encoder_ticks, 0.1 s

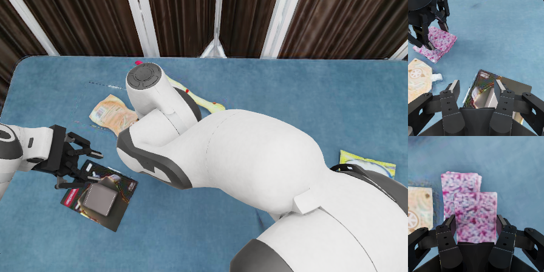R joints 21 39 15 -102 -13 138 24, 541 114 52, -1 -1 -100, -45 -89 1, 56. L joints -9 5 27 -143 -48 125 97, 424 272 133, 2 -60 -80, -100 -4 0, 52. Camera 232 -8 874, 36 1 -93, 4 -100 1
2281,2487,2215,885,1895,3622,2323,56,1946,2107,2353,423,1506,3466,3150,52

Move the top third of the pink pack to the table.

2255,2392,2234,729,1886,3687,2272,16,1946,2107,2352,423,1506,3466,3150,52
